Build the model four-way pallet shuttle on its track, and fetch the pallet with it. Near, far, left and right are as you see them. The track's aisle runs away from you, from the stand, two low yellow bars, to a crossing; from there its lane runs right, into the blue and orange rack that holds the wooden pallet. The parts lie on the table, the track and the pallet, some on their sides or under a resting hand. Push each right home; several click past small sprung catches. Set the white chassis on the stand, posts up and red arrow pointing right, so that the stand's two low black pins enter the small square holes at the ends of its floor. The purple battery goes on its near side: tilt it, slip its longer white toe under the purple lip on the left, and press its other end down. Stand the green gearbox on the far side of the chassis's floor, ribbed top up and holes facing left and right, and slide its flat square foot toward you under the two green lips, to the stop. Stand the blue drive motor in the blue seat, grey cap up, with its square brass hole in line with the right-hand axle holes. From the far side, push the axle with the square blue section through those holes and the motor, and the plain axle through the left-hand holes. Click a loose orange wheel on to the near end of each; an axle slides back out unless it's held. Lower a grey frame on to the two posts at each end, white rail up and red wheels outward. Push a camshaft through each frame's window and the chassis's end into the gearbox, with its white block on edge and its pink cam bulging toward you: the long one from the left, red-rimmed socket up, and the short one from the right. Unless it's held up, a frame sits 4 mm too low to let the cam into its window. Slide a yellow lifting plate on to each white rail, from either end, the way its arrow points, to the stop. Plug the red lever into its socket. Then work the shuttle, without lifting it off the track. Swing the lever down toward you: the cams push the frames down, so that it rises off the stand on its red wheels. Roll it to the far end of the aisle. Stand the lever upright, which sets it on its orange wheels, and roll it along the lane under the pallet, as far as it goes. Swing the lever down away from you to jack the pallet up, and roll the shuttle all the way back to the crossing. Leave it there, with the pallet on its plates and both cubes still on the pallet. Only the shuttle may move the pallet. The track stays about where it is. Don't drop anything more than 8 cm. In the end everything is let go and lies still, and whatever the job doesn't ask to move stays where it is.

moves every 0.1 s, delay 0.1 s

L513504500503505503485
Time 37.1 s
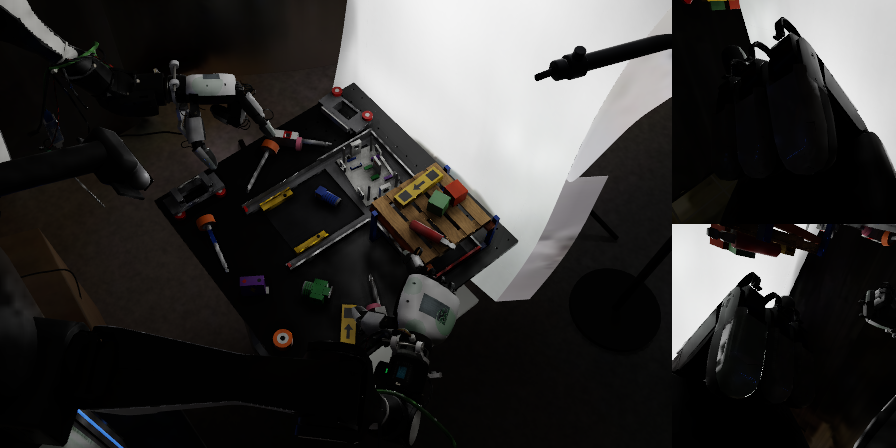C560 R523753366440529574433532433095 L460751436550519416586482547095

L525509498505511506485
L541513501511513511491
L551519504517513516500
L557517506521508518500
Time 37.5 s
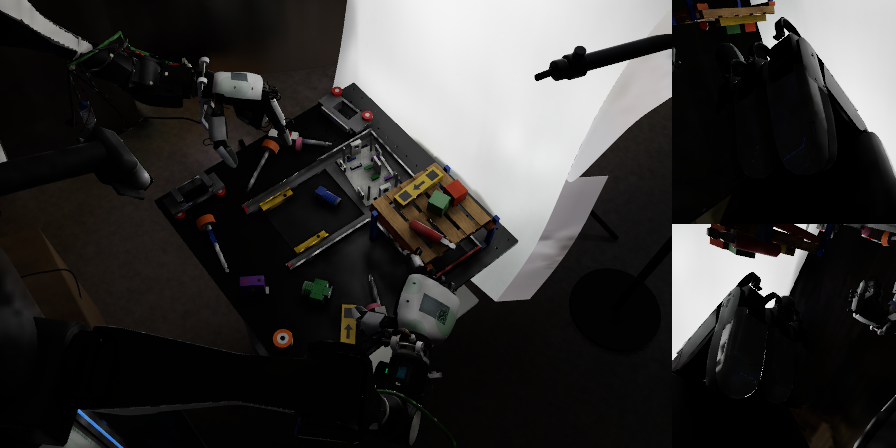C560 R523753366440529574433532433095 L473755438533538413594490531083

L559517507525504519500
L556515503527499518500
L555514502530497517500
L550511498529494514500
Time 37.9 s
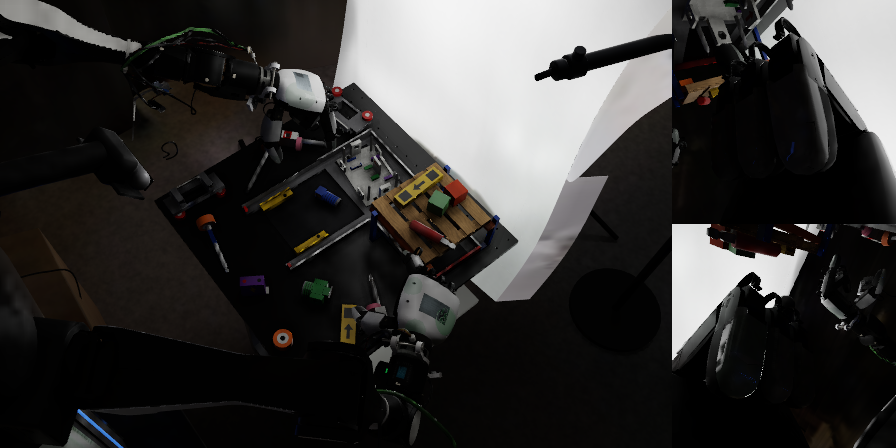C560 R523753366440529574433532433095 L493761443520573435595502531083

L548510495529492511500
L540507493525493508500
L533505490520494505500
L520503489510498502500
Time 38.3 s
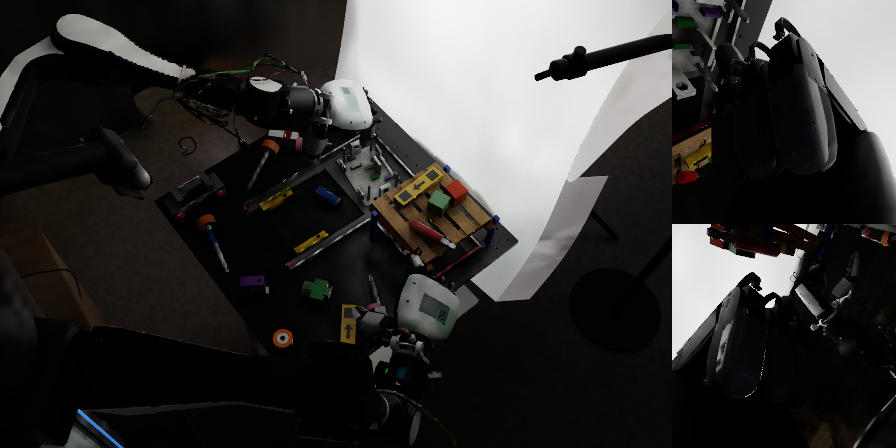C560 R523753366440529574433532433095 L507764443516593466590501543083

L508503492504500501500
L501502497
hold
hold
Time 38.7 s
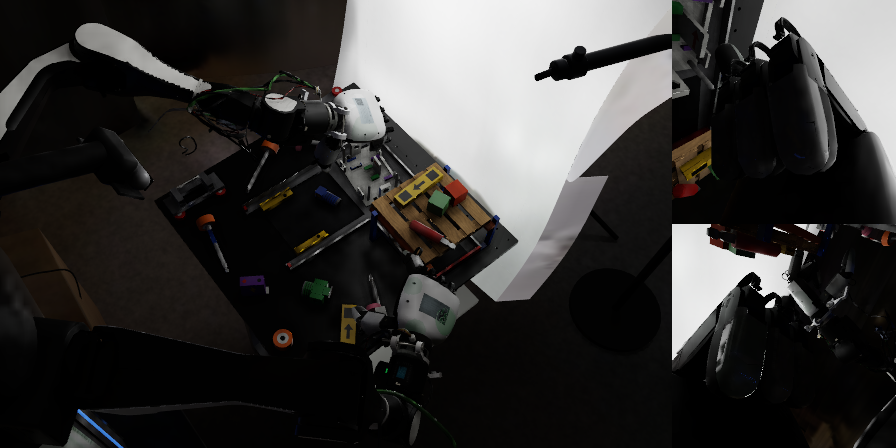C560 R523753366440529574433532433095 L510764442515594469590500543083

hold
hold
L514501500492500496460
L528502501485499493460
L532506505484498493460
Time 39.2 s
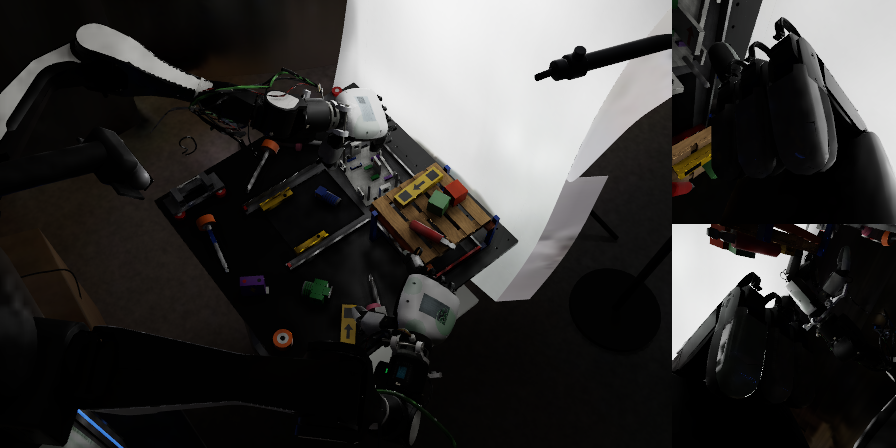C560 R523753366440529574433532433095 L514765442519590460590500543055

L529508505487498494468
L523509502490498495481
L513513499495499497490
L505515499
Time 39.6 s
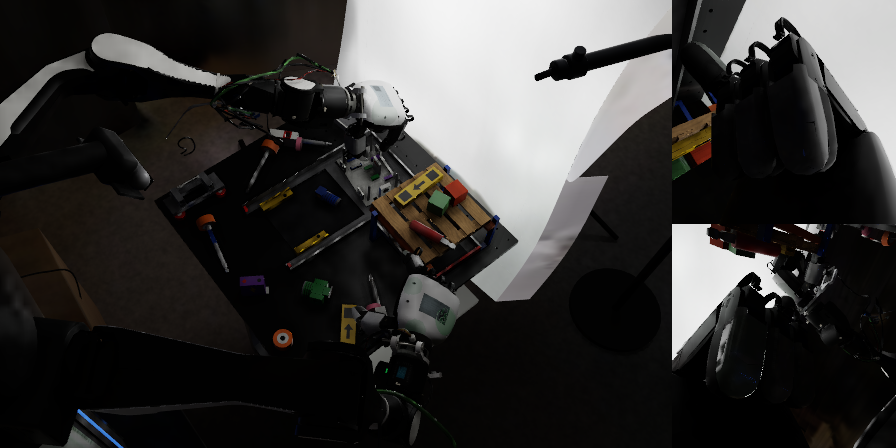C560 R523753366440529574433532433095 L523767444527581449588500547023

L501515499
L501512499
L501508500
L500507499
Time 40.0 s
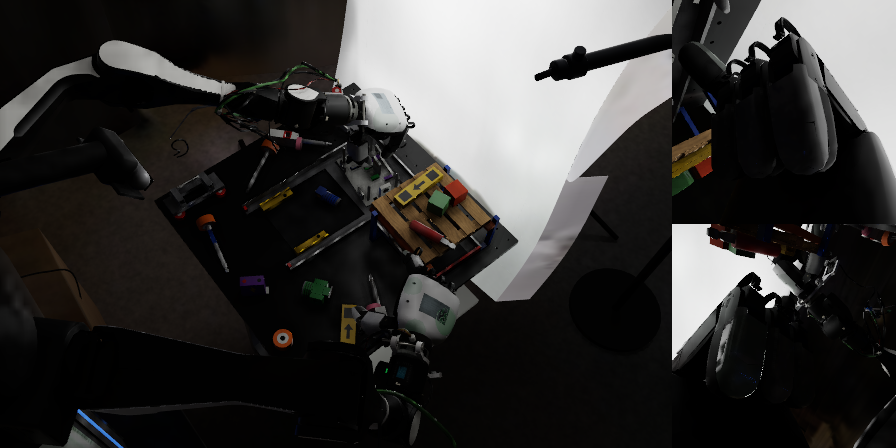C560 R523753366440529574433532433095 L523772444527582449588500547023

L500508499
L500509499
L500508499
L500505499500501500480
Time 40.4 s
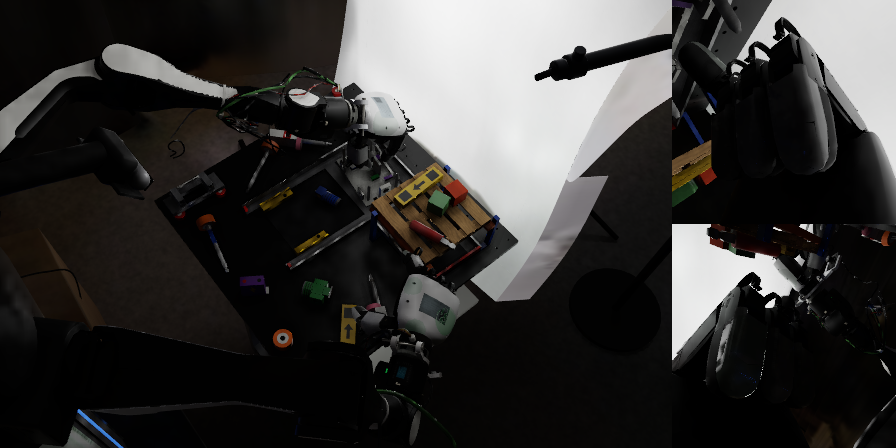C560 R523753366440529574433532433095 L523775444527582449588500547023

L500502499500501500480
L500500499500500500489
hold
hold
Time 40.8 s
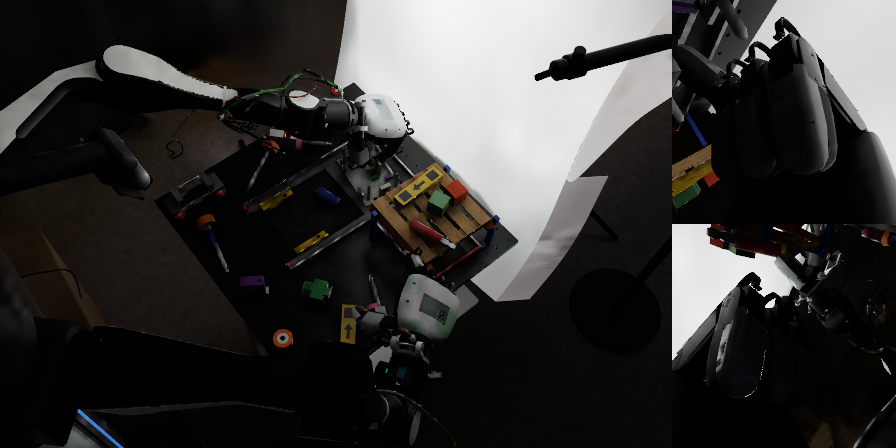C560 R523753366440529574433532433095 L523775444527582449589500546005

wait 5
L499490500500501500500
L498479499500502500500
L493473492498509500500
L488470489498514499500
L484477485496516498500
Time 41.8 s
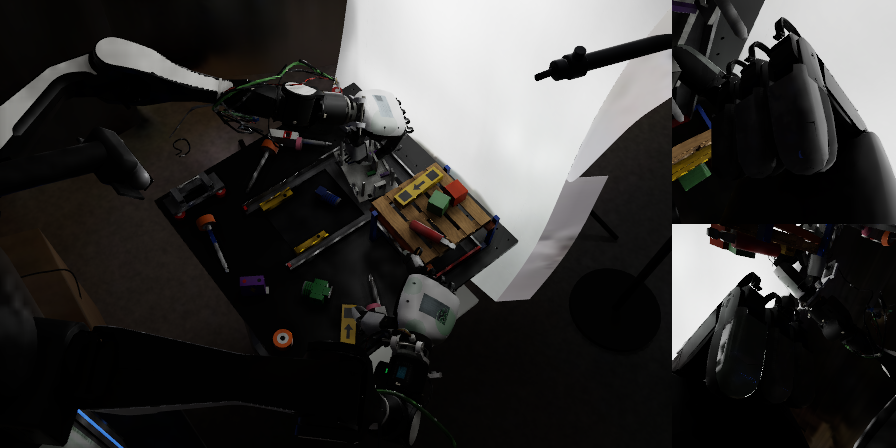C560 R523753366440529574433532433095 L520768441518584448594501535005

L483483486496516498500
L484491487496512498500
L486495487495510498500
L486498488497510500500
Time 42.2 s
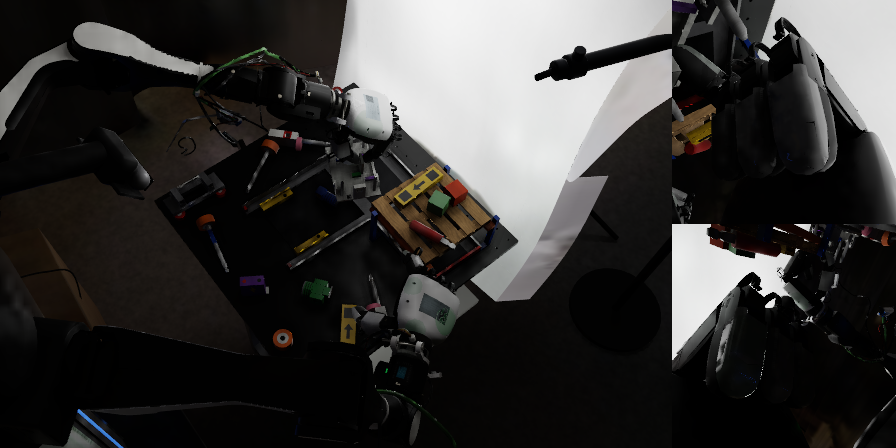C560 R523753366440529574433532433095 L514765437506585448599500513005

L486499487494508501500
L486499486494509500500
L485498485494509500500
L480498481495514501500
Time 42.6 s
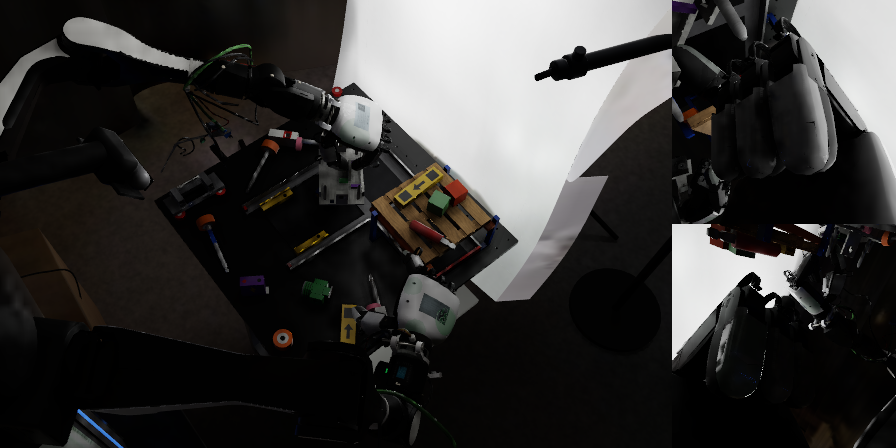C560 R523753366440529574433532433095 L508765433497584445600502497005

L476498478496518501500
L471497473495523501500
L467497470495527500500
L464498469495530501500
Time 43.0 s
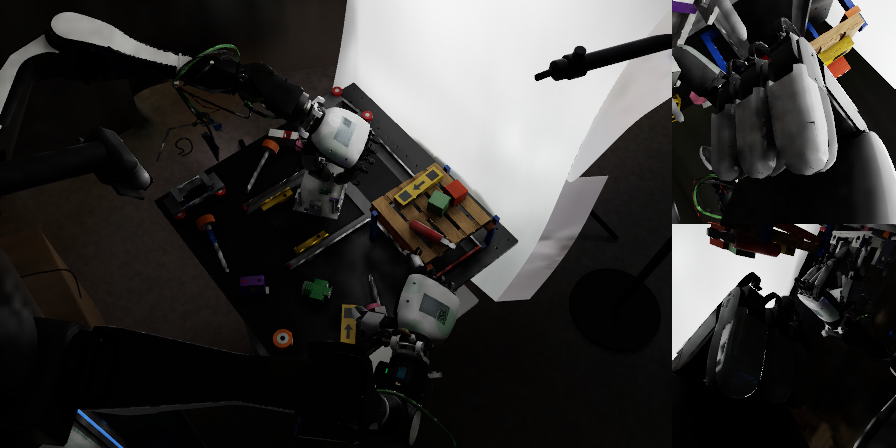C560 R523753366440529574433532433095 L498765424480583449594501465005

L463499469496531501500
L467508472498531501500
L470515474498530501500
L477522480498524501500
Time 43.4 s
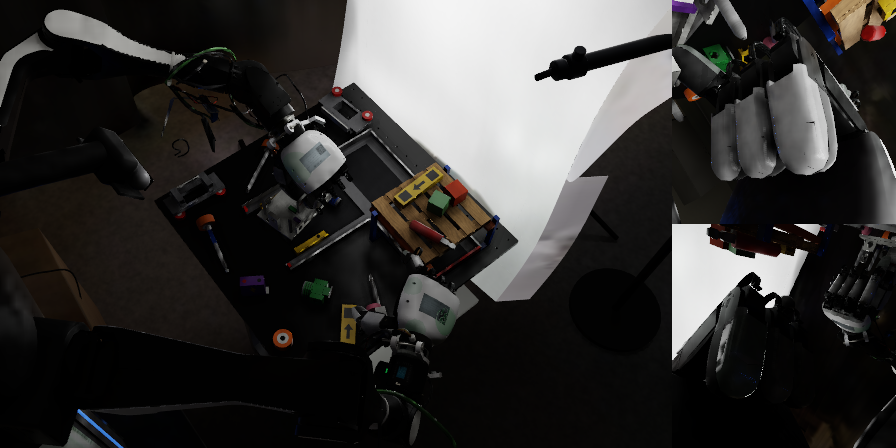C560 R523753366440529574433532433095 L485768414460583461571501429005

L483524483497519501500
L492520490498510501500
L498516495498503501500
L501508497
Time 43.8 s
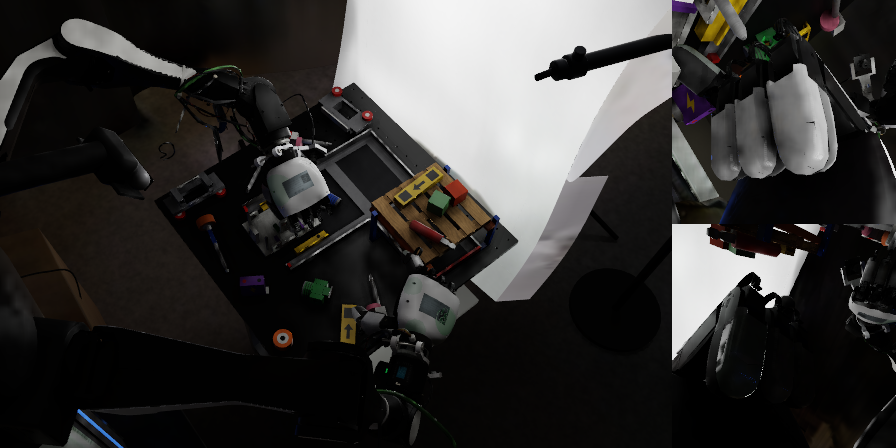C560 R523753366440529574433532433095 L480776410453582467557500418005

L501502498
hold
hold
L501500499500500500516
L501500499500500500516
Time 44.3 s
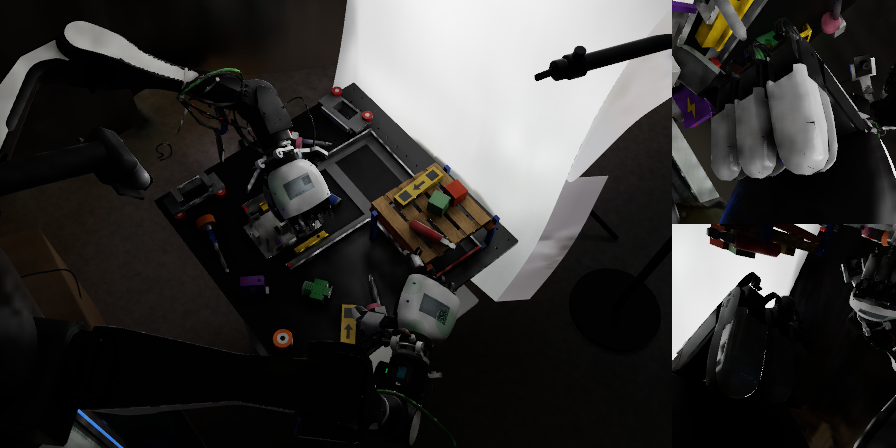C560 R523753366440529574433532433095 L480776410453582466557500418005

L500500499500500500510
L500500499500500500507
L500500500500500500505
L500500500500500500505
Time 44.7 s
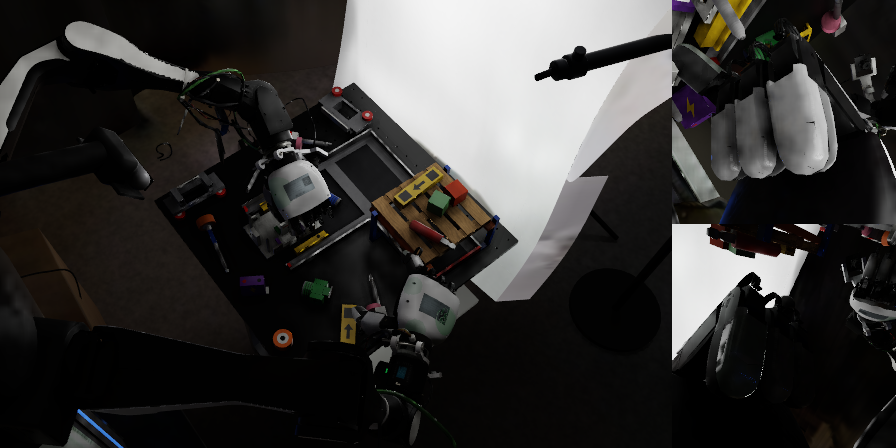C560 R523753366440529574433532433095 L481776410453581467557499418010

hold
R493503507498495496466 L500489500
R486505515496489492466 L500478500
R477506524495482488476 L500465503504497499500
R473507529494478484490 L498459506508493500500
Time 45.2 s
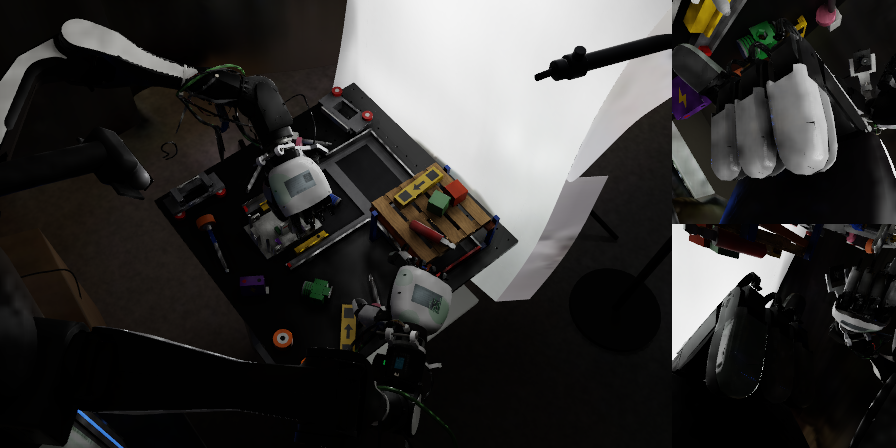C560 R518755371434539564446534423065 L480769409452581466559501419010

R470508531493476482500 L495454510512487499500
R469509532492476482500 L493452512516483498500
R469509532492476481500 L490454514518482497500
R470509533493476481500 L490458515518482497500
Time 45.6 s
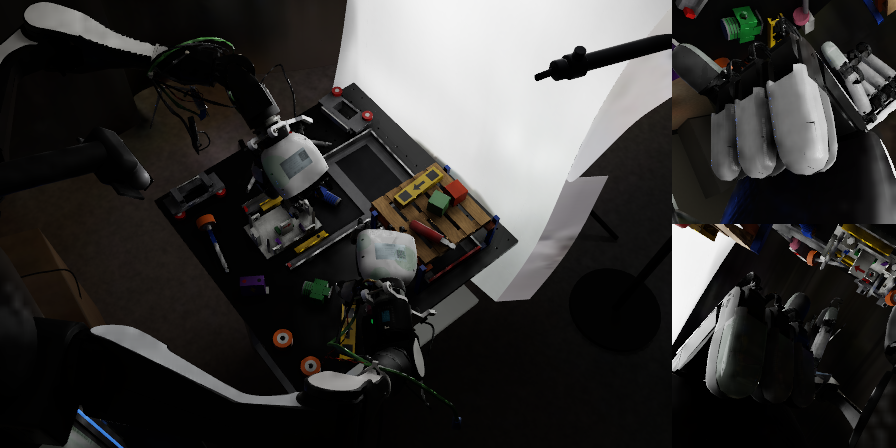C560 R507758382431562536482534408063 L477752412456584469575517436010

R469510533493476481500 L482471523519482498500
R469510534493476481500 L475482530521481499500
R469510535493476480500 L466493538522479500500
R470509537494475479500 L461498542522479500500
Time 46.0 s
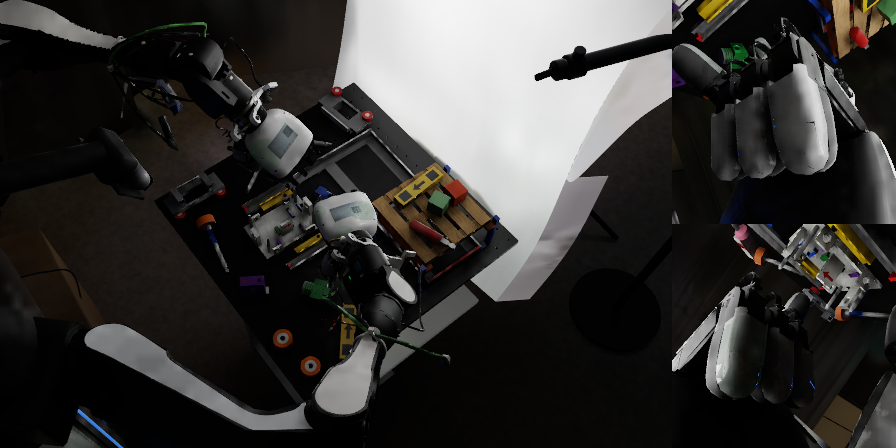C560 R495762393441580507519522404063 L468744421463590479590529467010

R469508538495475479500 L459500543521478501500
R469508539496475479500 L458501542520478502500
R472507533496478482500 L465500535517482502500
R475505528497481486500 L472499528514485502500
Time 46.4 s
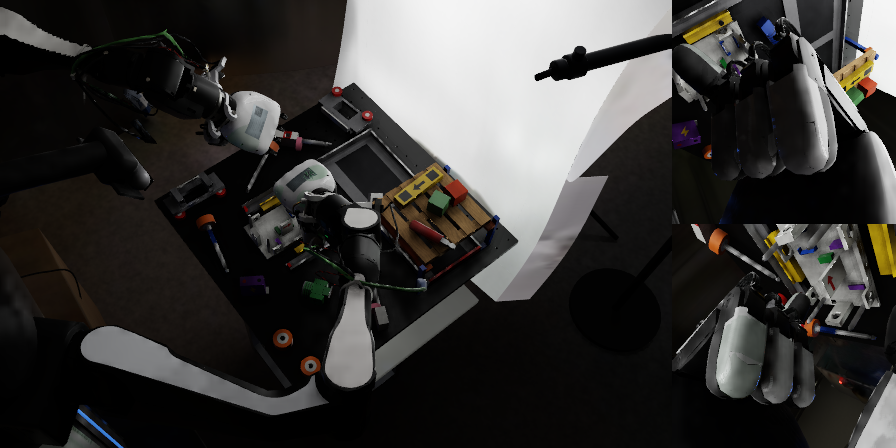C560 R486765405464592485550505413063 L454744437465593491594535503010

R484502517499488492500 L484498516508492501500
R492500509500495497500 L494499505504498500500
R498500502
hold
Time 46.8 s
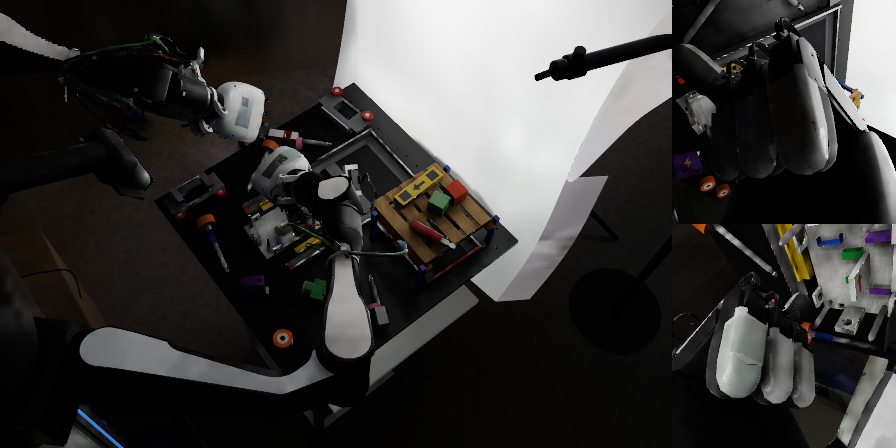C560 R481766409472594480559500419063 L450744441466594495593535513010

hold
hold
R497504499498500503464
R492509498495501506464
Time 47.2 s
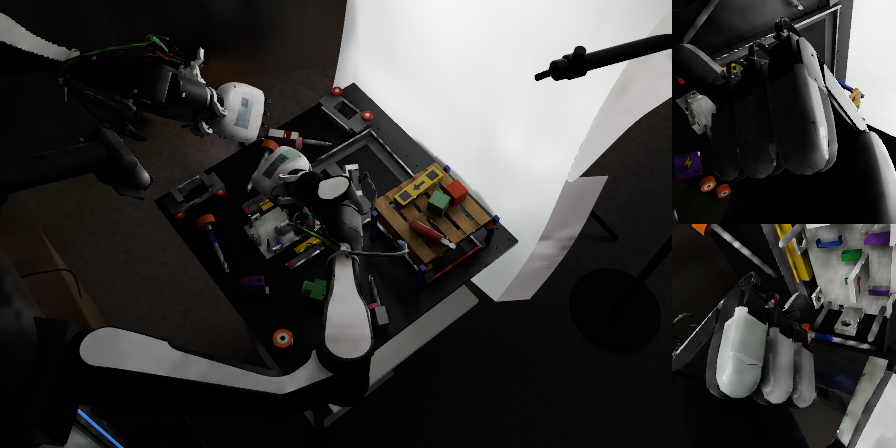C560 R482766409471594480558500419053 L450744441466594495593535513010

R493514499496501505473
R495516499498500502488
R497515499
R498512500
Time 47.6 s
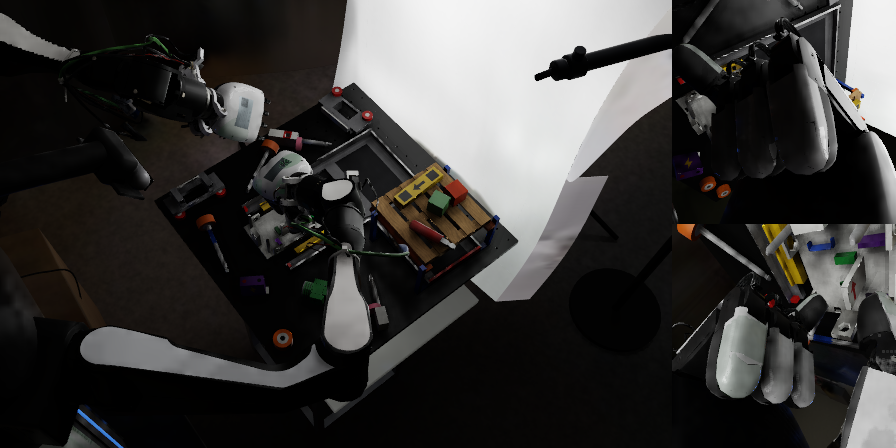C560 R480770409468592477558500418026 L450744441466594495593535513010

R498509500
R498508500
R498509500
R499510499
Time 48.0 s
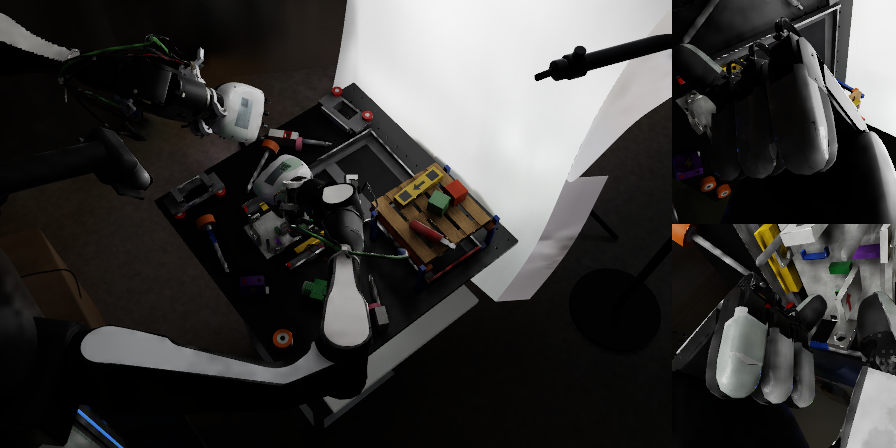C560 R480773409468592477558500418026 L450744441466594495593535513010

R498508499
R498505499499500500477
R498503500500500500477
R499502500500500500488
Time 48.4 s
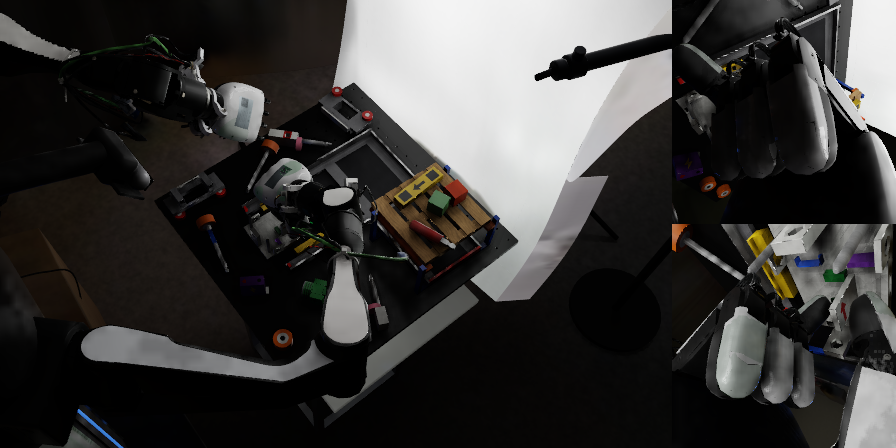C560 R480775409468592477558500418005 L450744441466594495593535513010

hold
hold
R499501499
R499501499
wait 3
R498490499 L503500499494495500540
R498478499500500501500 L507501498488490500540
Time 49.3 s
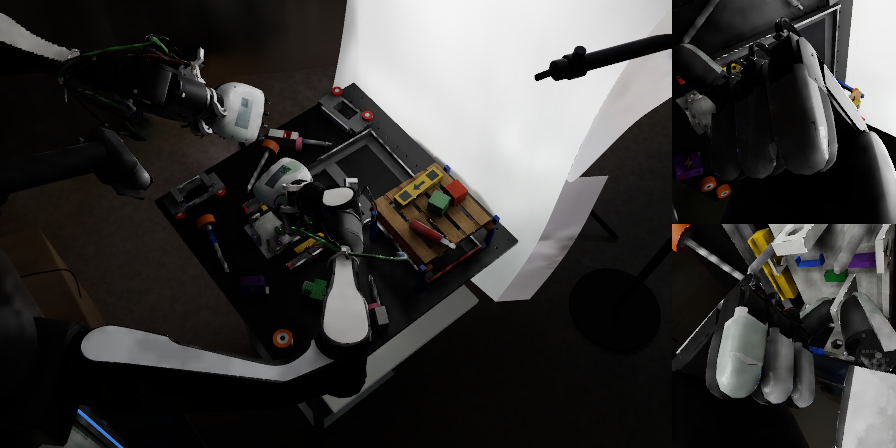C560 R480775409467591476557499418005 L450744440466594492593535513019

R499472501502505501500 L510501496481484501540
R503468505505512501500 L511502495477480501540
R503479503505522502500 L512502494475479501540
R503489501505529503500 L512502494475479501538
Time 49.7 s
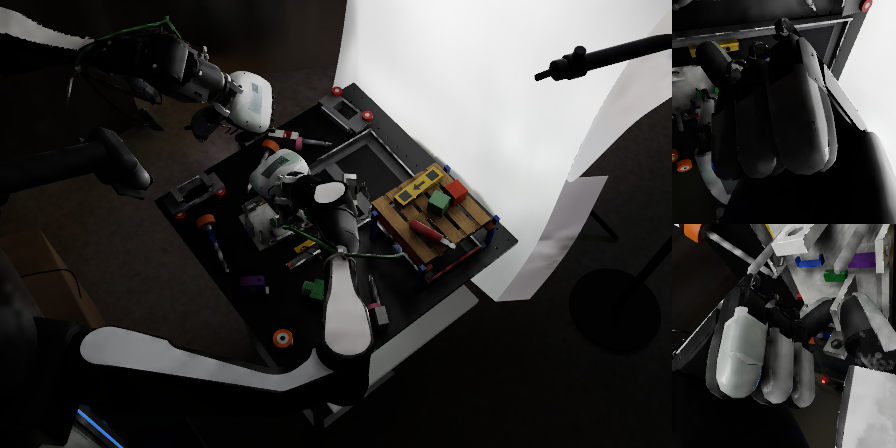C560 R479766410462591484544503410005 L454745437471586457588542524062

R502495499504533504500 L511503494475479501528
R502497498502534505500 L510504494475479501518
R500497499501534505500 L510505495475478501511
R499496501501533503500 L510504495475478501508
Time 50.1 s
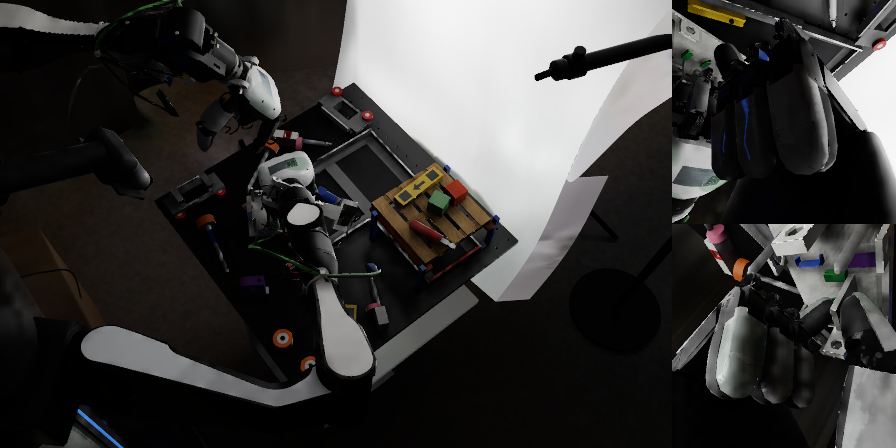C560 R479766410454589506500507400005 L457746433488564424578553532084

R497495502500533503500 L509504496475478501506
R496494503499534503500 L509504497475478501505
R494494504497533502500 L509504497475478501500
R492494505497532501500 L509504496475478501500
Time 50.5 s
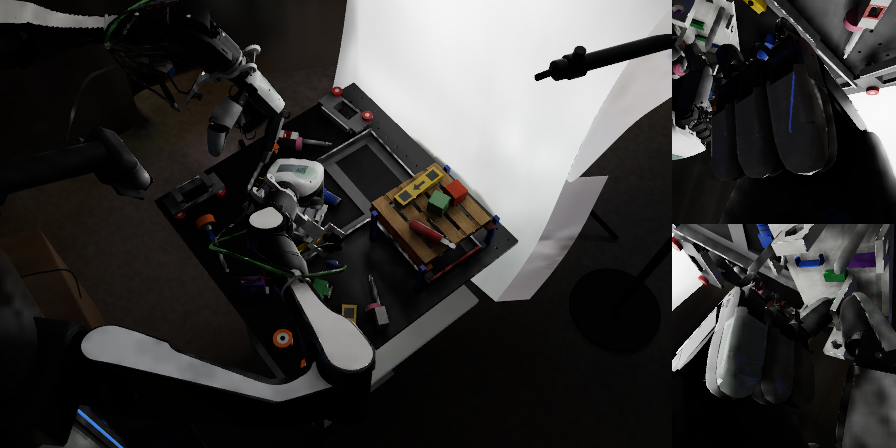C560 R480766409459588525453503412005 L461748430513533406567566533086

R493496506496531499500 L509504496475478501500
R494497506495530497500 L508505497476479501500
R494503507495522497500 L507509498481483501500
R495508508496515497500 L506513498486487501500
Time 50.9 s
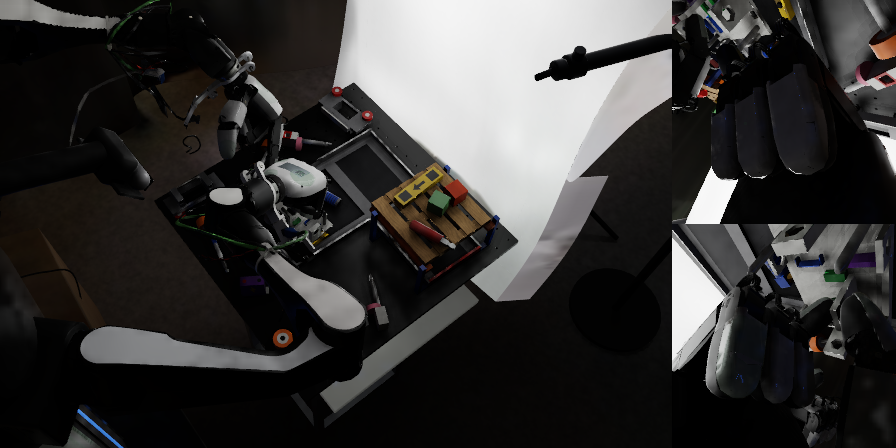C560 R481766409474591532422500437005 L465749427538503408558577526086

R496510509498507499500 L504519499493493501500
R499510509 L501522501497497500500
R500505507 L501520500
R502500505 L502517500
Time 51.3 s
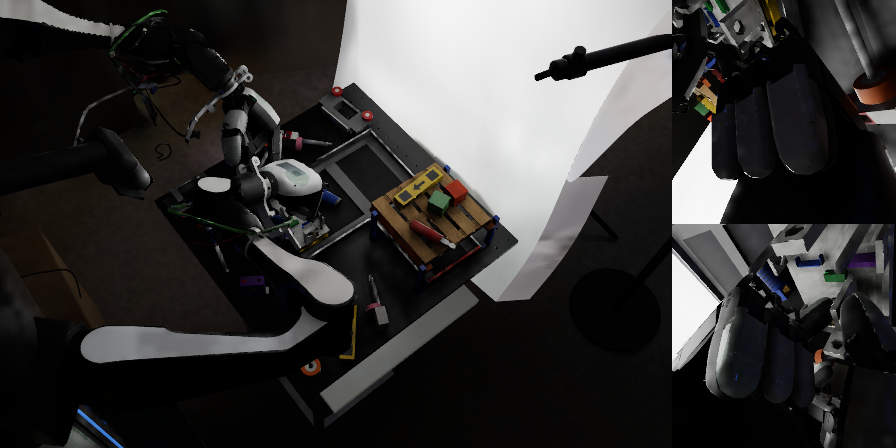C560 R480771411476592531419498442005 L465757428544497410556579525086

R501496504 L502509500
R501496504 L502503500
R501496504
R501496504
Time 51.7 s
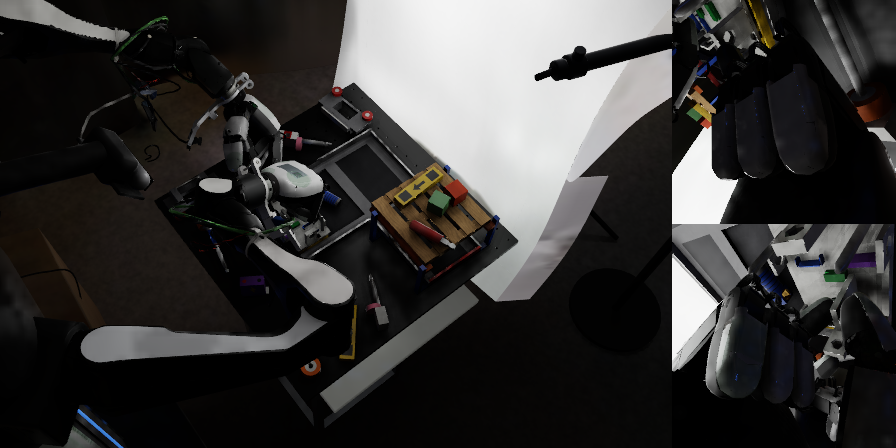C560 R480771411476592531418498442005 L465759428544497410556579525086

R501496503
R501497503
R501498502
hold
hold
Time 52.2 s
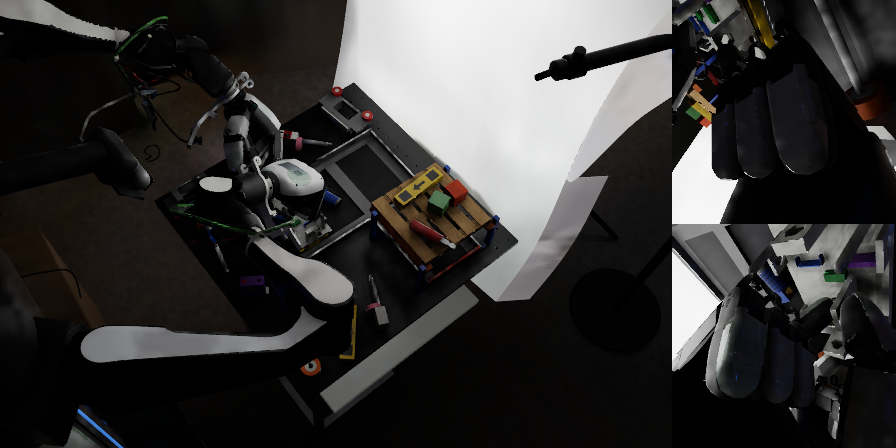C560 R480770411477592531418499442005 L466759428545497411556579525086

hold
R498501500501499501500
R496503500
R497506500
R497509499
R497508498
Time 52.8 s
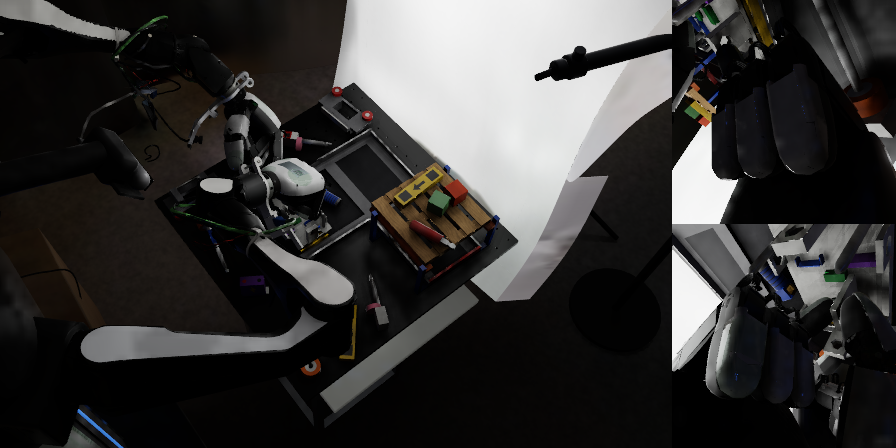C560 R480771412477591533418500442005 L466760429545497411556579526086

R496506498
R496504498
R497503498
R497503498
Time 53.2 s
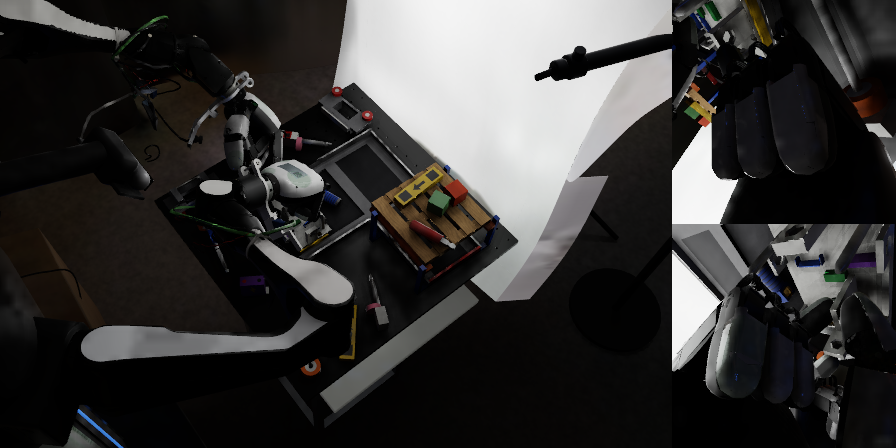C560 R480772412477592533419500442005 L466760429545497411556579526087

R497503498
R498503498
R498502499
R498502499
R498501500
R499501500
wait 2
R497499499500499502500
R495497499
R496498498
R496499498
R498501499
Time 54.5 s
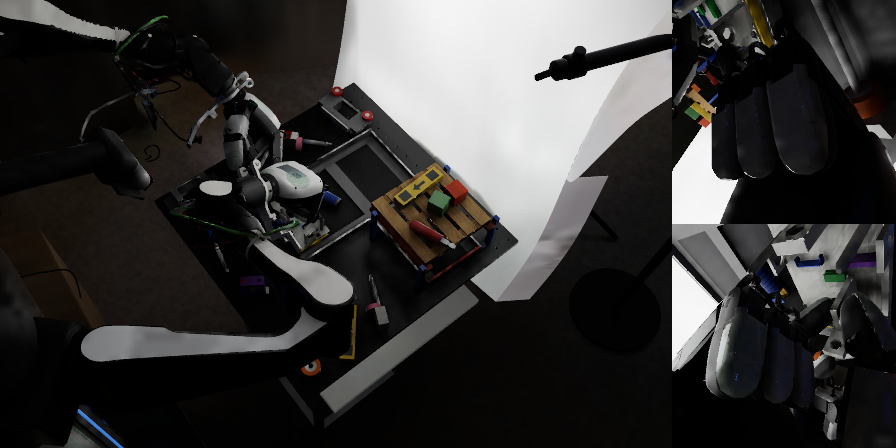C560 R479772411476592532419499441005 L465759429545497411555579525087

R499504500
R499504500
R499503500
R499502500
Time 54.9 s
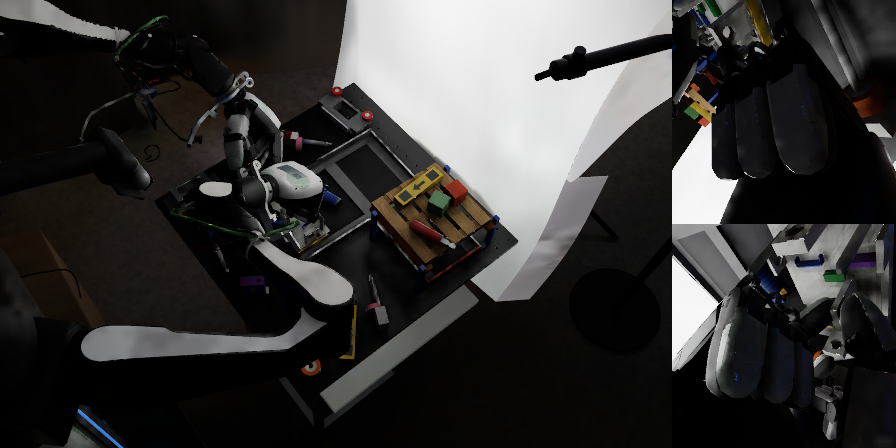C560 R480772411476591533419499441005 L466759429545497411556579526087

R498502500
R498502499
R498502499
R498502500
R499502500
R498501499
R498501499
R499501499499500501522
R499501500499500500522
R499501500499500500514
R503499499500501499510
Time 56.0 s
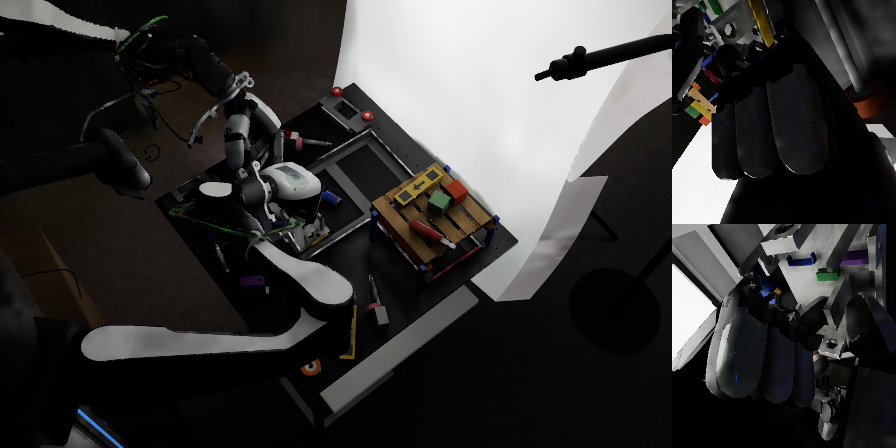C560 R478773412474591532420498441013 L466759429545497411556579525087

R504498499500501499507
R505498499500501499506
R504498499500501499505
R503498500500500499505
R502499500500500499505
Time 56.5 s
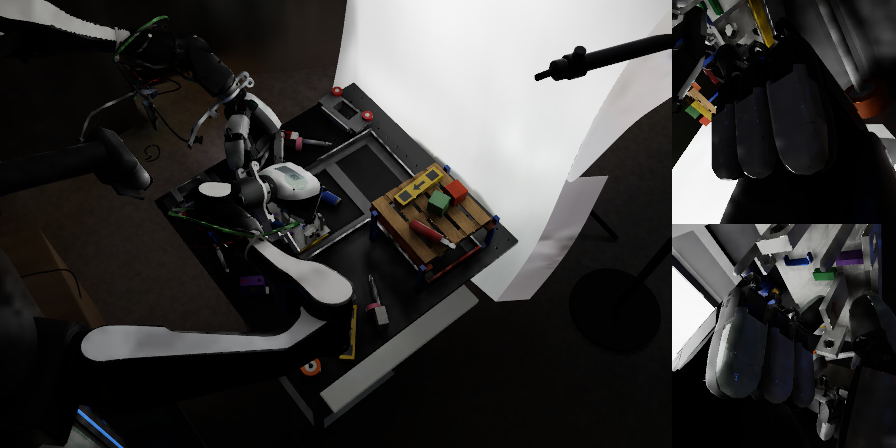C560 R478773411474591532420497441016 L466759429545497411556579525087

R501499500500500500505
R501499501500500500505
R501499501500500500505
R501499501500500500505
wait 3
R501489499500501499500 L499497497507503496492
R502478499 L499493493513506492492
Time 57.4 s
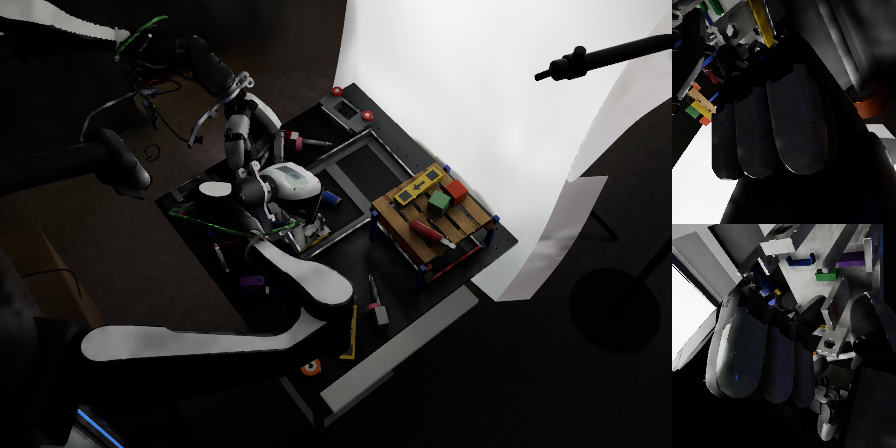C560 R478772411474591531419497441016 L466759428544499410557578527087

R504468497500499499500 L500488488519509486495
R506465493499497500500 L501487487523511482500
R514470479495493499500 L500488485525513480500
R522476468492490498500 L500490484525515480500
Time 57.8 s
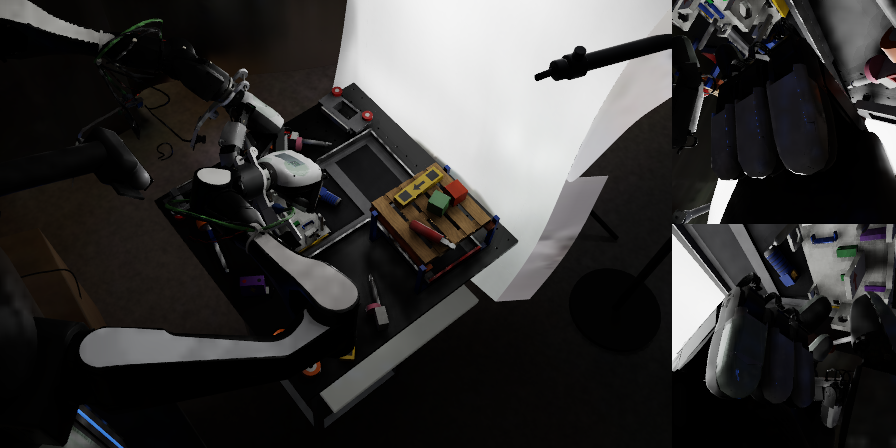C560 R480760408475593526423497436016 L466756424532518407576554537084

R530481458489488498500 L499494481523517481500
R534483453488488498500 L499497480522518482500
R535484451489489499500 L500499479520520482500
R534484451489488499500 L500500478520523481500
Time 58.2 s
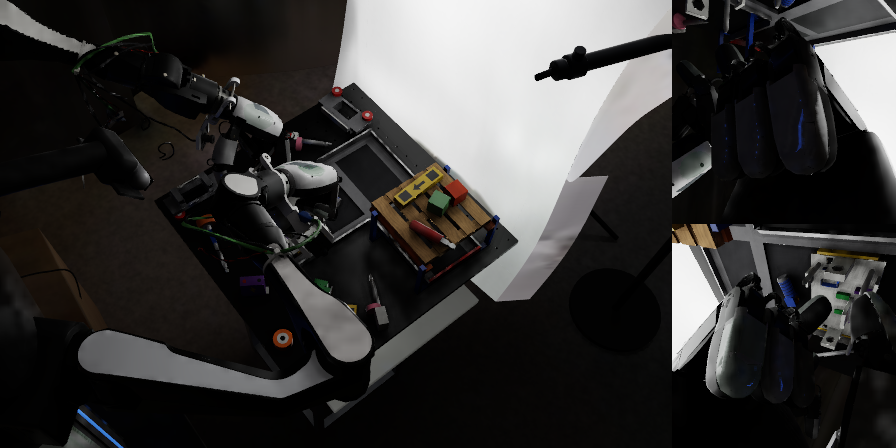C560 R491753392477597503438488422016 L467755417517541410594521527083

R534484451489488499500 L501498476516524481500
R533484451489489499500 L501498475515526482500
R531485452489490499500 L501501479518529482500
R530486452489490500500 L502501481516528483500
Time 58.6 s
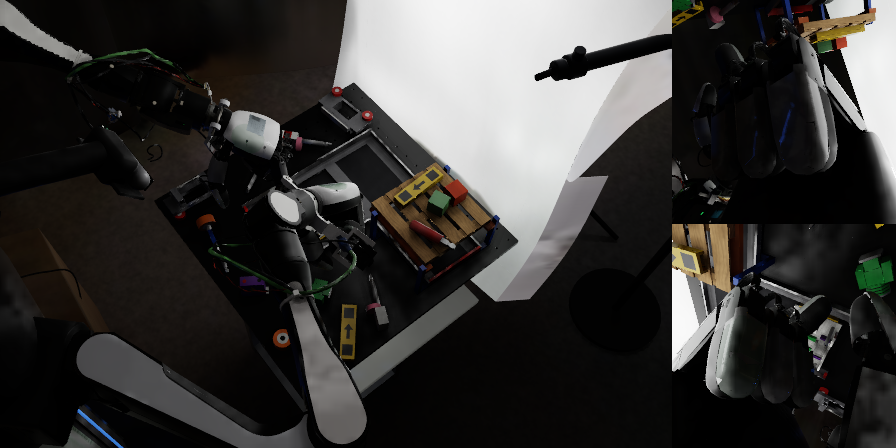C560 R503747374485597480456475414016 L467754409501558419600493497083

R525489459491493501500 L503500481513528484500
R520492466493497501500 L503499481512529484500
R512497479496500501500 L503501482512529486500
R504499491 L502502481512530487500
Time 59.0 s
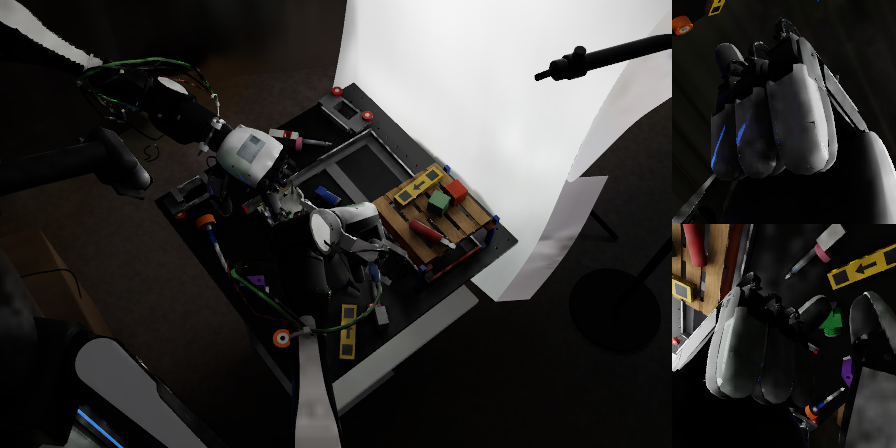C560 R511744361488594468464466413016 L467754402486573433587477457083

R501500498 L503506484513531488500
L502510487513531490500
L502514489514531493500
L503515490514531494500
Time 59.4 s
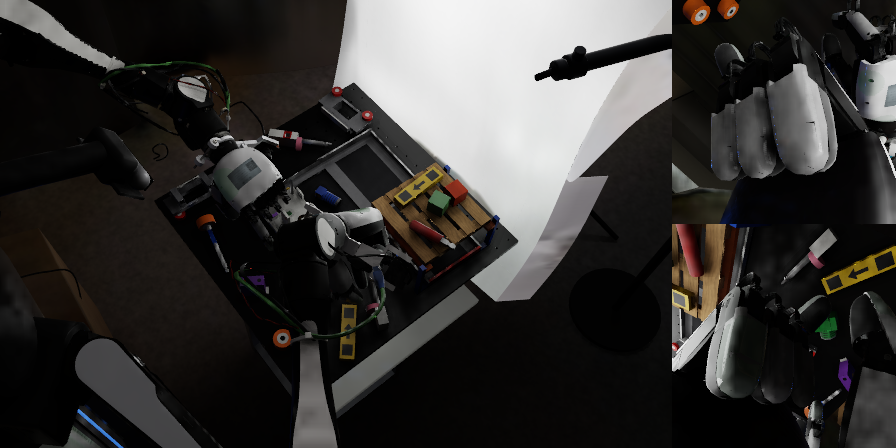C560 R511744360487594468463466414016 L467757397473586457558479422083

L503515489515531495500
L503514489515530497500
L503511490513526498500
L503509492511521498500
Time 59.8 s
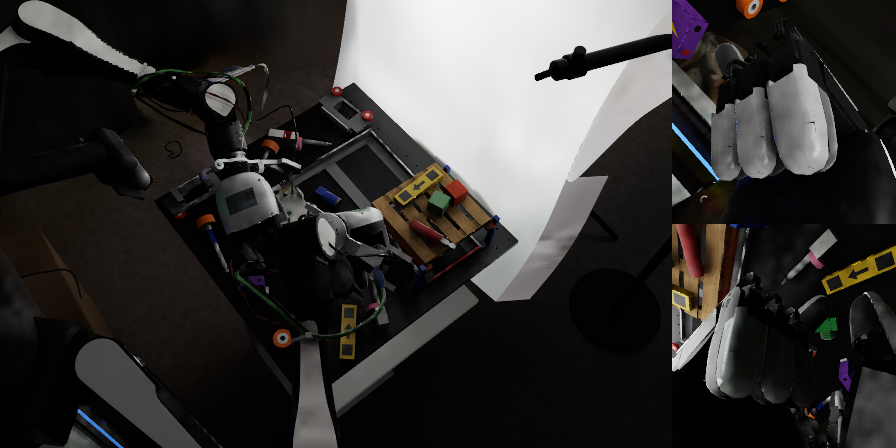C560 R511744361487594468463466414016 L468763394466593487523495403083

L502505495506512499500
L502501497502504500500
L501500498
hold
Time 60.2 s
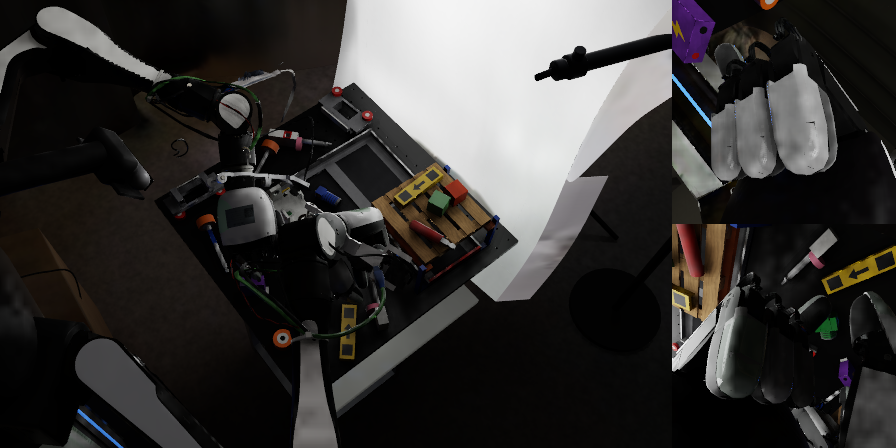C560 R511744361487594468463466414016 L468764392466594495512500401083

hold
hold
L496499489500501501460
L493498477499503503460
L489497468499505504467
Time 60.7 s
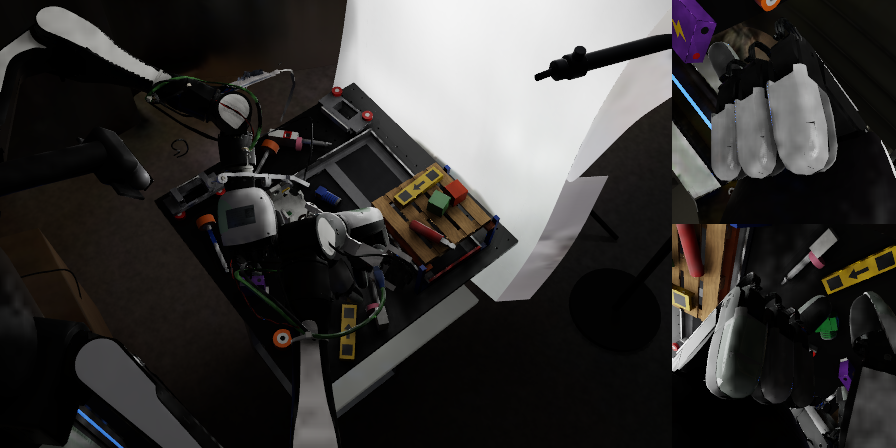C560 R511744361487594468463466414016 L467764391464593496513501401055

L488497465499505504484
L492499474500504502494
L496508485500502501500
L498514492500501502500
